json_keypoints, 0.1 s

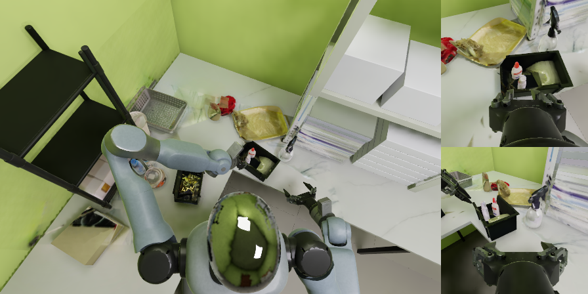R 293 -326 113, 77 23 -60, 28 -96 -2, 103. L 428 -94 124, 35 -42 -84, -76 -65 1, 42. Camera -11 46 1205, 43 -3 -90, -5 -100 1
{"right": {"points": [200.8, -353.3, 185.2, 275.7, -266.3, 114.3, 309.7, -384.7, 112.0]}, "left": {"points": [386.7, -43.7, 225.2, 404.8, -113.5, 124.5, 451.7, -73.5, 124.0]}}

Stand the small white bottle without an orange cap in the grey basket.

{"left": {"points": [388.0, -55.8, 222.6, 409.4, -125.2, 122.3, 454.5, -84.0, 122.1]}}
